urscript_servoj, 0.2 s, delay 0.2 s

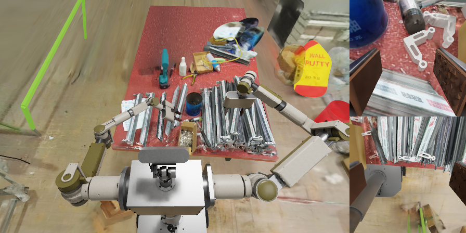R joints 25 38 -104 -70 -105 -125, 433 -375 373, 1 0 -100, -2 -100 0, 84. L joints 17 90 -45 -116 48 59, 607 -73 69, 4 -71 -71, -100 -5 0, 52. Camera -173 -36 1279, 54 0 -84, -1 -100 -1
servoj([0.4347, 0.6637, -1.8182, -1.2296, -1.8245, -2.1740]) # right
rq_move(0) # right
servoj([0.2993, 1.5644, -0.7935, -2.0241, 0.8336, 1.0369]) # left
rq_move(97) # left

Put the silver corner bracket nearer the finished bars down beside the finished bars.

servoj([0.3359, 1.5354, -0.9122, -1.8703, 0.7286, 0.8359]) # left
rq_move(113) # left
